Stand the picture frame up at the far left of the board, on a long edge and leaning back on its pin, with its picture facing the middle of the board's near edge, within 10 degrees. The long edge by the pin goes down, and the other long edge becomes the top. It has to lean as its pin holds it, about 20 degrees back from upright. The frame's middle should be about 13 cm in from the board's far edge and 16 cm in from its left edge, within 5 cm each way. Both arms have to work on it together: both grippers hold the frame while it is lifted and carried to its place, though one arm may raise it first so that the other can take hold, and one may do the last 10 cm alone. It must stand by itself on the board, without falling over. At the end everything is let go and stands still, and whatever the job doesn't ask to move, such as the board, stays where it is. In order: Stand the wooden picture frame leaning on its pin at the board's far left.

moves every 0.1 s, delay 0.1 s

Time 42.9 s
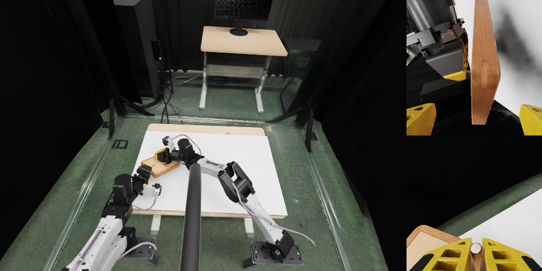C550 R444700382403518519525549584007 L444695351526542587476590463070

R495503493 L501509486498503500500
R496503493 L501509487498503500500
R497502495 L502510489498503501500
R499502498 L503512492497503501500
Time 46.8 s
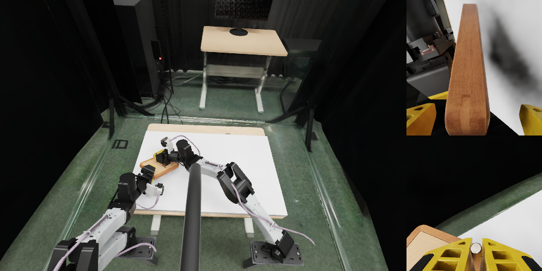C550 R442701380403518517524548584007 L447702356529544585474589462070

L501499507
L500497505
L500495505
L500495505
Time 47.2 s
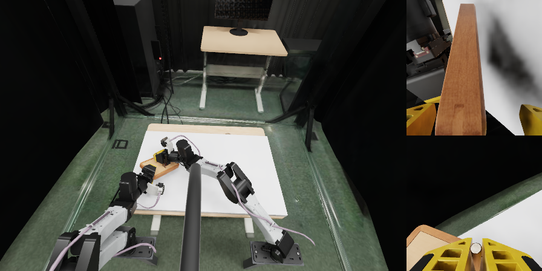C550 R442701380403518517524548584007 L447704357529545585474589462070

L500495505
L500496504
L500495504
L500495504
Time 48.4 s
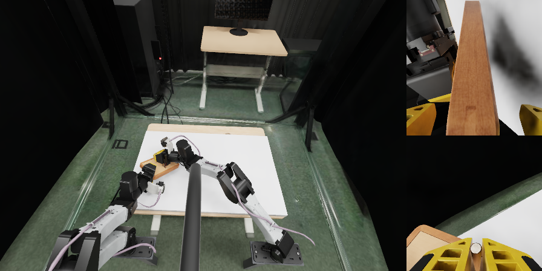C550 R443701380403518517524548584007 L447703358528544585475589463070

L501497501500500500460
L501497501500500500460
L500500499500500500469
R501498502501502500494 L501497502501502499479
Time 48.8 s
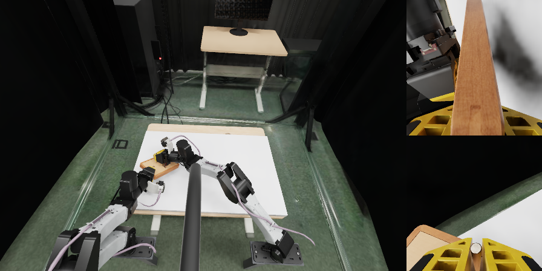C550 R443701380403518517524548584007 L447702358528544585475589463022

R502496505502503499494 L501496504502503499479
R504492510504505498494 L502493509504506498479
R505488515506507498494 L503490513506508498490
R507484521508508498494 L504488520507510497490
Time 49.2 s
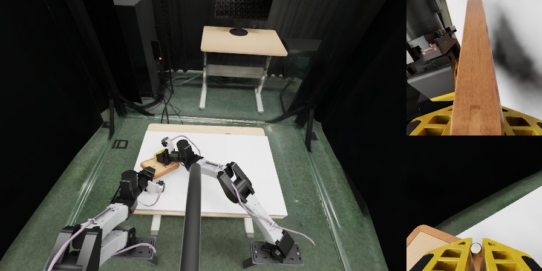C550 R443702381404519519526548583007 L447703359530543585475590463022

R508479526510509498494 L505484525509511498490
R508476529511509498494 L506482530510511497490
R508474530513508498494 L506481531511510498490
R508477531512508498494 L506483531511510498490
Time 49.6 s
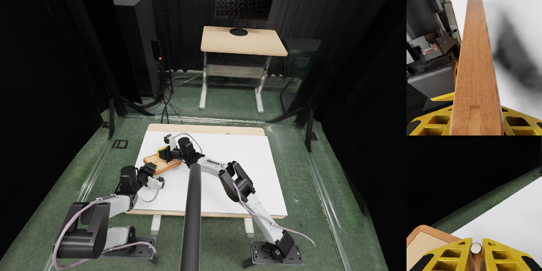C550 R447700390407522530536543583007 L449702368540537584475592471022

R507481530511508498494 L505486530510509498490
R506486529510507498494 L504490529508509498490
R505492528508507498494 L504495528507509498490
R504497527507506497494 L503499527506508498490
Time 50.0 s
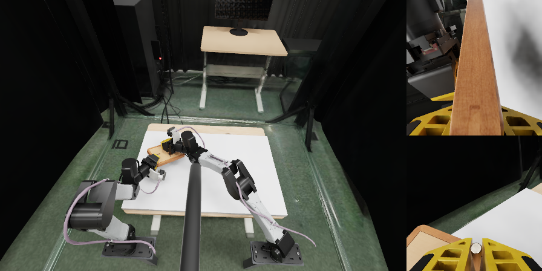C550 R451695400411521540545534583007 L451699378548528583476595482022

R504499525507506497494 L503500525505508498490
R501498517506504498494 L502498516504506498490
R500497514506503498494 L501497514504505499490
R500498513506503498494 L501498513504505499490
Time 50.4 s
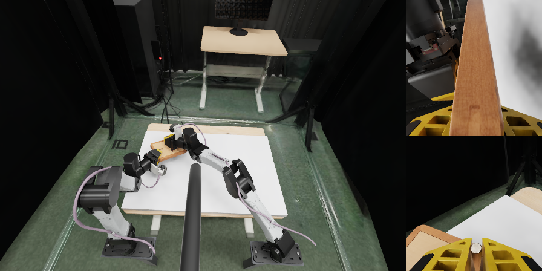C550 R454695407413521545550530581007 L452700385553524581477596487022

R501499513505503498494 L501498514504505499490
R500500511505502498494 L501499512503505499490
R498500509505502498494 L500499509503504499490
R498500508505502498494 L500499508503504499490
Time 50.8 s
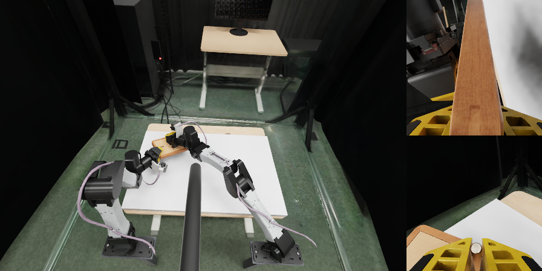C550 R455695411416521549553527580007 L453701389556521580478597490022

R498500507505502498494 L500499508503504499490
R499501508504502498494 L500499508503504499490
R498500506504501498494 L500499507502504499490
R497500503503500499494 L500498504502503499490
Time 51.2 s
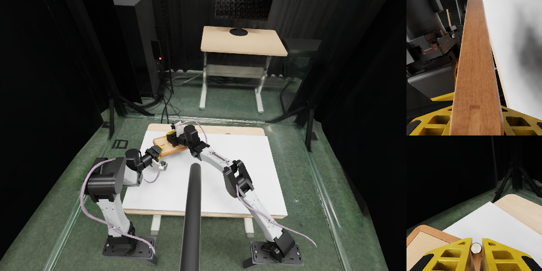C550 R456695413417521552556525579007 L454701392558519579478597493022

R496500501503500499494 L499498501
R496501499503499499494 L499498500
R496501499 L499498499
R496501499 L499498499
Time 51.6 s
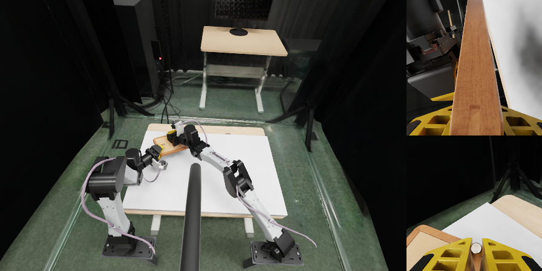C550 R456695414417521552556524579007 L454701393559518579478597494022

R496501499 L499498499
R497502499
R498502499
R498503499 L502499499
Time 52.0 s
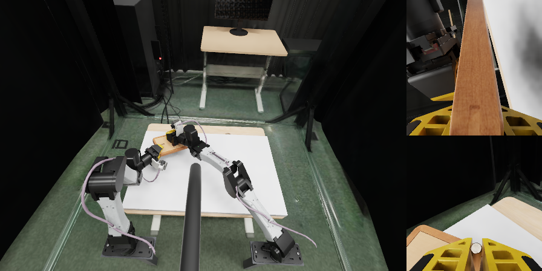C550 R455695414417520552556523580007 L453701393559518579478597495022

R499502499 L502499499
R500502499 L502499499
R500502499 L503499499
R500503499 L503499499
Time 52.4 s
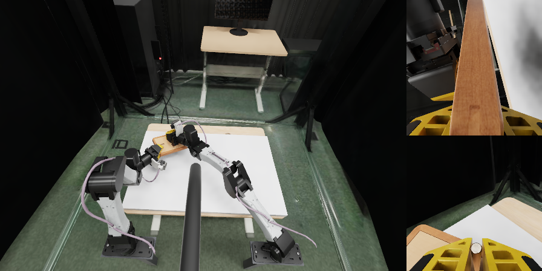C550 R455695414417519553556522580007 L453701393559517579479598495022

R500503499 L502499499
R500502499 L502499499
R500503499 L502499499
R500503499
R500502499
R500503499
R500503499
R500503499
R500502499
R500503499
R500503500
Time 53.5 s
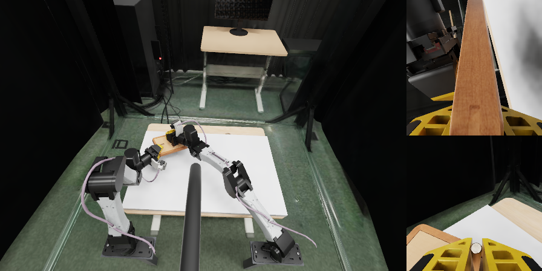C550 R455695414417519553556521580007 L453701393560517578479598494022

R500503500
R500502500499500500534
R500502500499500500534
R500501500498501500521
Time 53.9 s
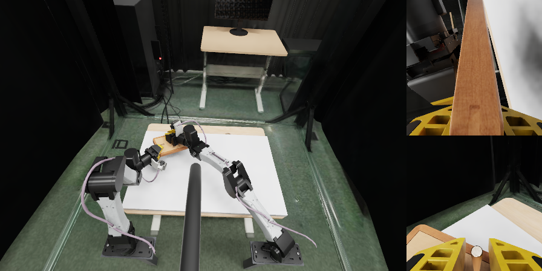C550 R455695414417520552555520581039 L454701392562517576480598495022

R502500502 L495500503500496501490
R503499503 L495500504500496501490
R503498503 L495500504500496501490
R505492500 L494500504496496498490
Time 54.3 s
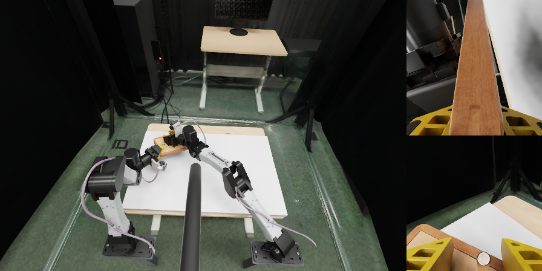C550 R455696413417521552555520581039 L454701392562517576480598495022

R508486497 L494499504492496495490
R512473494 L495496505488496491490
R515448493503502503500 L495487508487496487490
R516430492506502503500 L495479511487496485490
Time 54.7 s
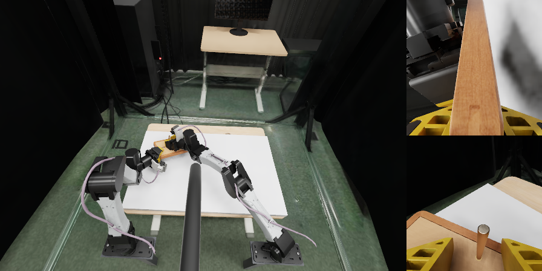C550 R457705410418529550557523579039 L453706392561526575485596478022

R511429496508502504500 L495477508493497488490
R512432496509503503500 L494481506491497487490
R517442494507504500500 L494485505487498486490
R521448492507504498500 L494485505485498483490
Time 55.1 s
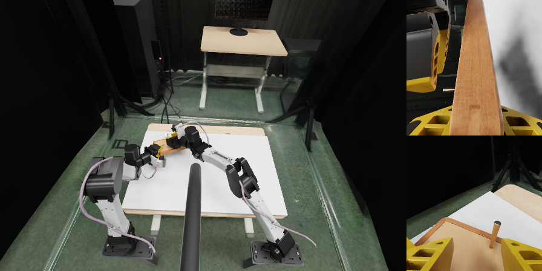C550 R460695407419528551558522579039 L452704394561530574496594465022

R523445491507505498500 L495480506486498482490
R523442491508504498500 L495479506485498482490
R524442491508504498500 L496480506484498482490
R525444490508504498500 L496479506485498481490
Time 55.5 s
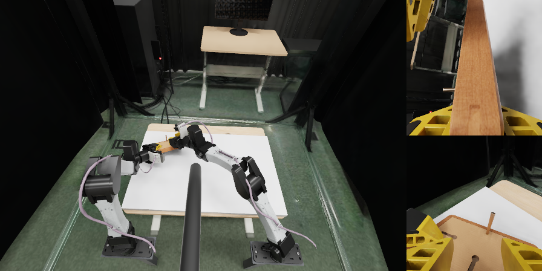C550 R466689403422533554561519577039 L450705395562536569511584446022

R525448489508504498500 L496480506485499481490
R526451490508504498500 L496482505484499481490
R526453490508504498500 L496485505484499481490
R527454491507504498500 L496489505483499480490
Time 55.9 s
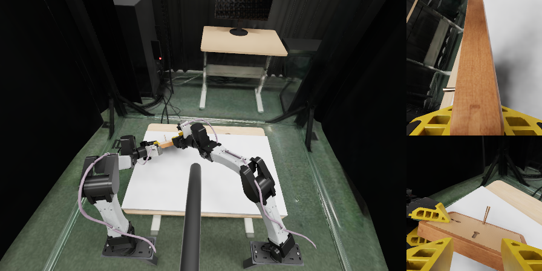C550 R472682398426536556564514576039 L448702398565539565528567431022

R528455491507504498500 L496492505482499480490
R528455492507504499500 L497496504480499479490
R529457493507504499500 L497499503479500479490
R529459494507504499500 L497498503479500479490
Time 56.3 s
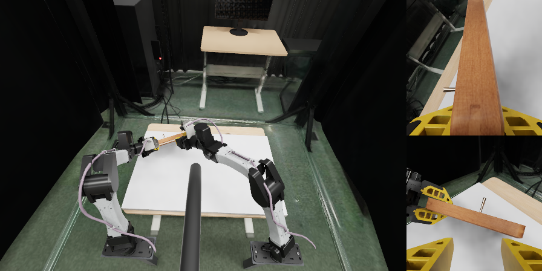C550 R478678394428539557565510575039 L446700400568541561539550423022

R528461494507504499500 L497498503480500479490
R527462494507504499500 L497498503480500479490
R526463494506504499500 L497499503480500479490
R526464495506504499500 L497501503480500479490
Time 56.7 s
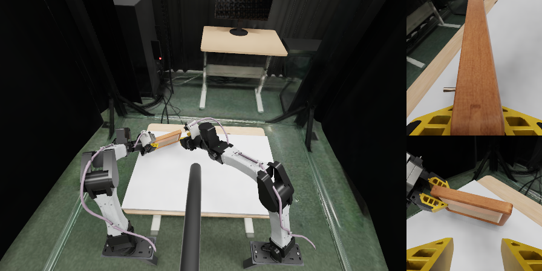C550 R484674391431541559567507574039 L444700402573542554548525416022

R525465496506503500500 L497501503480499478490
R524467496506503500500 L497501502480499478490
R522469496506503500500 L497501501479499477490
R520469496506503500500 L497501501479500477490
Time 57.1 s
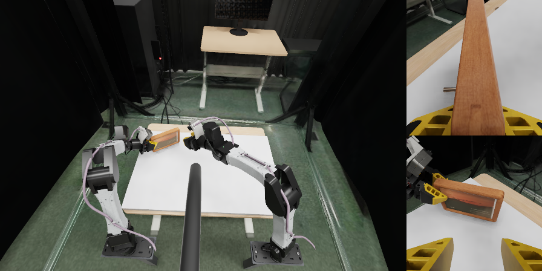C550 R489671389433542561569505573039 L442701404577541549554499416022

R519470496506503501500 L498499501482500479490
R518471497506503501500 L499498501484500480490
R516473499505502501500 L500499499490501484490
R514474500505502501500 L501502498494502488490
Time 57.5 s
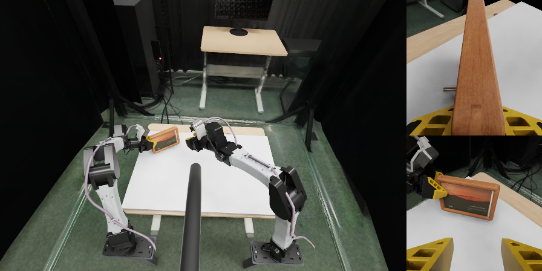C550 R491669387434543562569503572039 L441703406581539544555476420022

R513474500505502501500 L502504496496502490490
R512474500505502502500 L502505497498503492490
R511474500506502502500 L502506496498503492490
R510474501506502502500 L502506496499503492490
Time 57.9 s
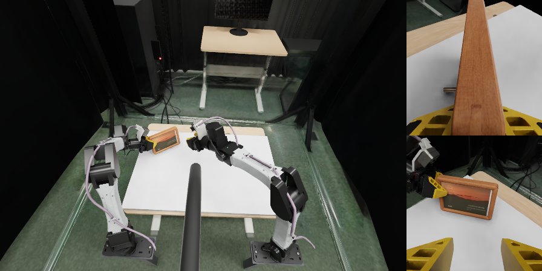C550 R492669387434544562570503572039 L441704406582537543554471421022

R510475501505502502500 L501505496499502493490
R510474501505502502500 L501504496499502494490
R508477501505501502500 L501504495498502493490
R505485501503501501500 L502504494498502493490
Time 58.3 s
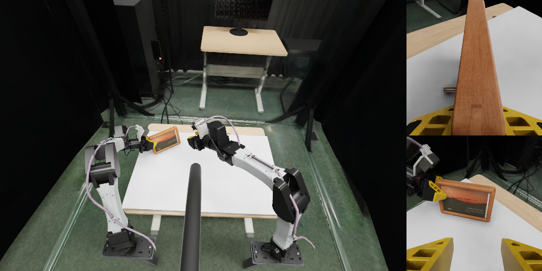C550 R494664387435540564570501571039 L441705406583536543554472420022

R502496501 L501504494497502493490
L502503494497502494490
R499502501 L502502495498501496490
R499502501 L502501497
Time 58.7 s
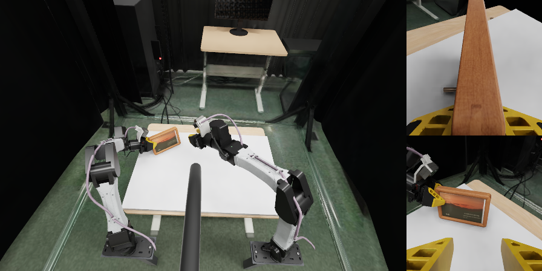C550 R495662387435539565571501571039 L441706406584534542552469420022

R499502501 L502500497
R499502501 L501501498
L501502498
L501502498
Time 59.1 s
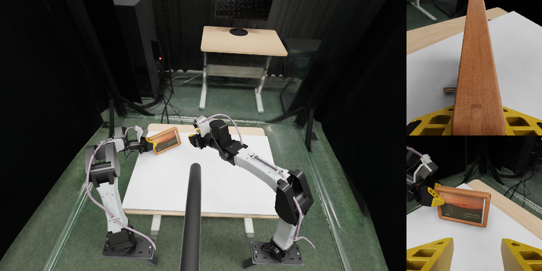C550 R495662387435539565571501571039 L441705405585533541551468420022

hold
hold
hold
hold
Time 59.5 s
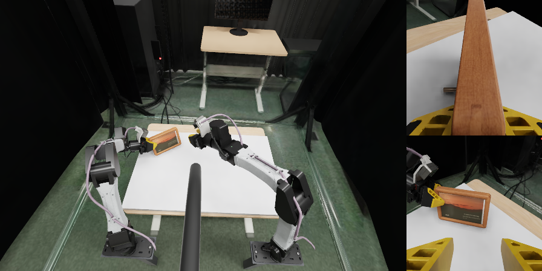C550 R495662387435539565571501571039 L441706405585532541551467420022

L500503500
L500506500
L500506500
L499506500
L499506500
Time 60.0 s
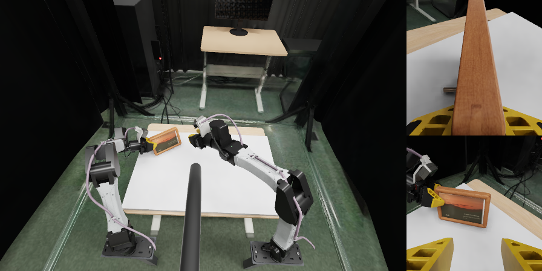C550 R495662387435539565571501571039 L441706405585532541551468420022

L499506500
L499506500
L499506500
L499506500
L499506500
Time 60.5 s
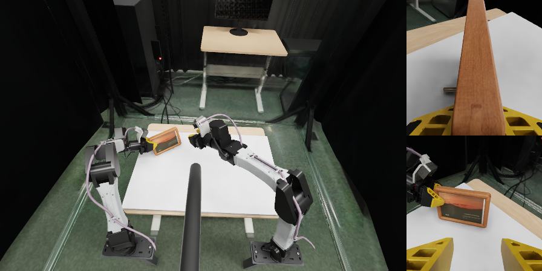C550 R495663387435540565571501571039 L441706405585532541550468420022

L499506500
L499505500
L500505500
L499505500
L499505500
L499505500
L500505500
L499505500
L499505500
L499504500
L499505500
L499502500499500501537
L499500501499500501537
L494496499500500500527
L489484499
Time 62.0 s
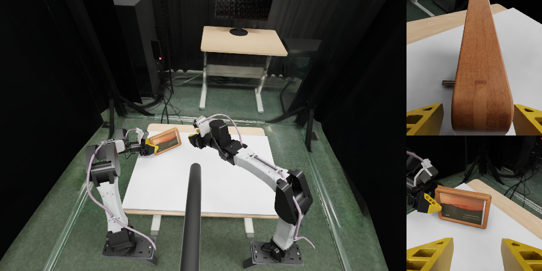C550 R495662387435540565571501571039 L441710403585534540551465421057

L477469497504500500500
L467457497506500500500
L463442504512501501500
L465435508515501502500
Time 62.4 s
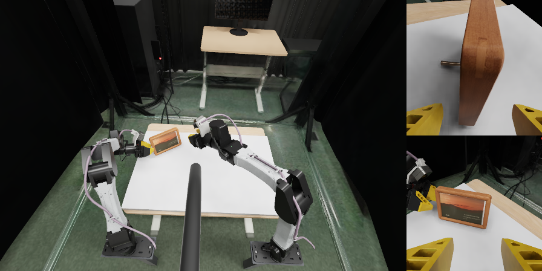C550 R495662387435540565571501571039 L434707399585537538551457426058

L479448511516502502500
L491465510514502501500
L499477507509502499500
L501480506506501498500
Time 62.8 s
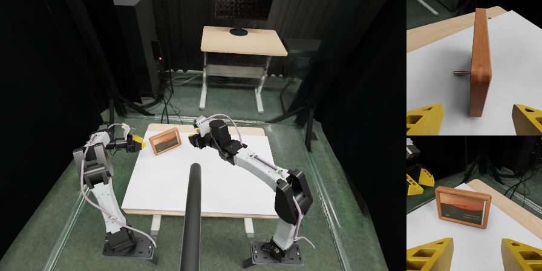C550 R495662387435540565571501571039 L427697400584536540552465422058

L500479506506501498500
L500477506506500498500
L501480505505500498500
L501486503503500499500
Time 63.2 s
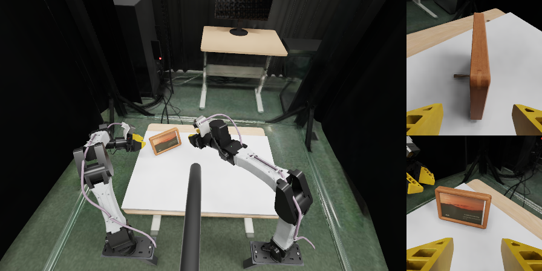C550 R495662387435540565571501571039 L427695401585534540551466421058

L500488502
L500490501
L501493500
L501494500
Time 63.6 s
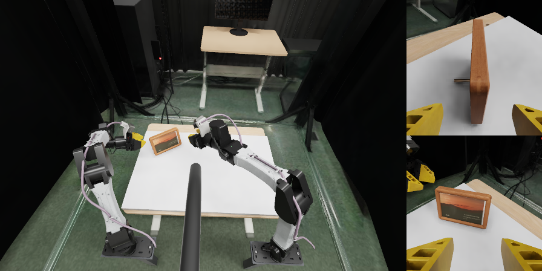C550 R495662387435540565571501571039 L427694402585532540550466420058

L501494500
L501494500
L500495500
L500497500
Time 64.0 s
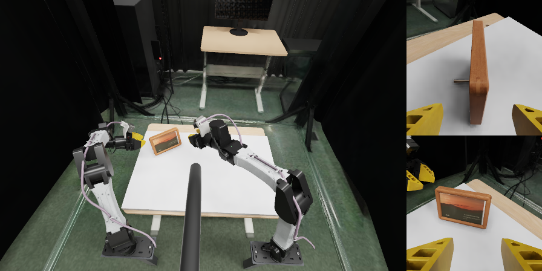C550 R495662387435540565571501571039 L427693402585532541551466421058

hold
hold
hold
hold
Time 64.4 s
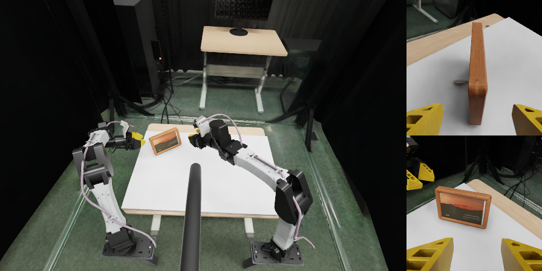C550 R495662387435540565571501571039 L427692402585532541551467420058

hold
hold
hold
hold
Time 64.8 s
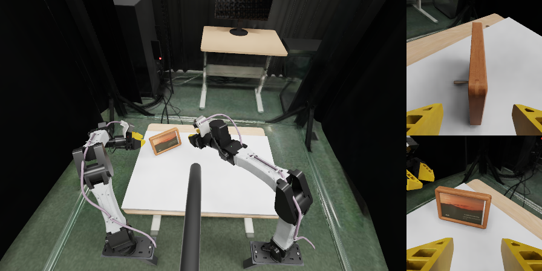C550 R495662387435540565571501571039 L427692402585532541551467420058

hold
hold
hold
hold
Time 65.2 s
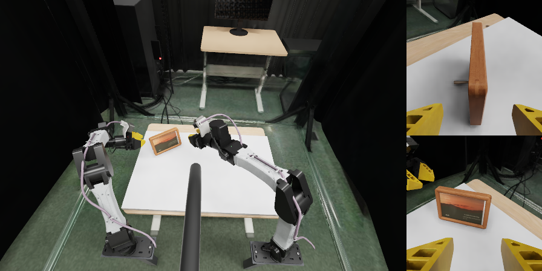C550 R495662387435540565571501571039 L427692402585532541551467420058

hold
hold
hold
hold
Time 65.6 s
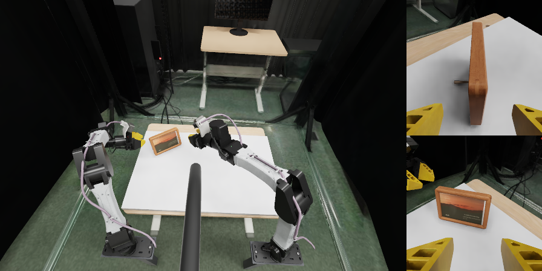C550 R495662387435540565571501571039 L427692402585533541551467420058

done
